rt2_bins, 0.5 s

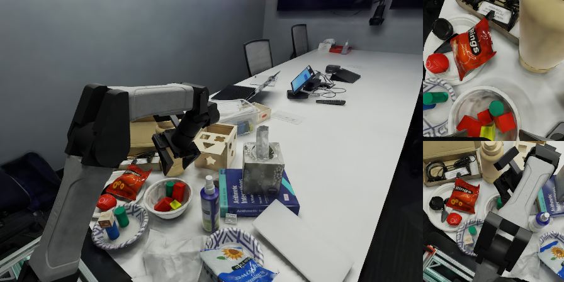R 393 81 134, -14 54 -83, 97 -12 -23, 69. Camera 60 -347 558, 65 55 -52, 63 -78 -3

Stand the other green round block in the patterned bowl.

0 127 130 117 129 131 126 15
